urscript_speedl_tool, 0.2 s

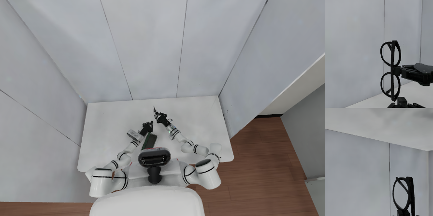R -51 1140 579, -65 -1 76, -76 3 -65, 5. L -90 1184 527, 54 12 83, 84 1 -55, 0. Camera 1363, -1 88 48, 100 1 0

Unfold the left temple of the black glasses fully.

speedl(in_tool([0.000, 0.000, 0.000, 0.00, 0.00, 0.00]), a=5) # right
rq_move(255) # right
speedl(in_tool([0.051, 0.034, 0.113, 0.10, 0.23, 0.02]), a=5) # left
rq_move(255) # left
